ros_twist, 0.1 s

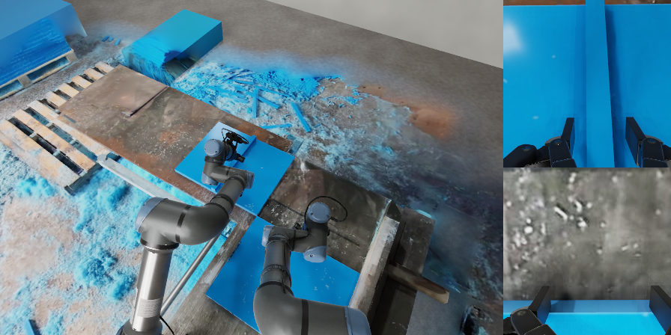R 617 -23 13, 4 0 -100, 1 -100 0, 87. L 825 476 47, 56 1 -83, 2 -100 0, 48. Camera 111 -58 1216, 49 31 -82, 53 -85 0

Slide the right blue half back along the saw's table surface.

right_twist: {linear: {x: 0.033, y: 0.014, z: 0.110}, angular: {x: 0.00, y: 0.00, z: 0.00}}
right_gripper: {position: 0.087}
left_twist: {linear: {x: 0.001, y: 0.004, z: 0.082}, angular: {x: 0.00, y: 0.00, z: 0.00}}
left_gripper: {position: 0.049}
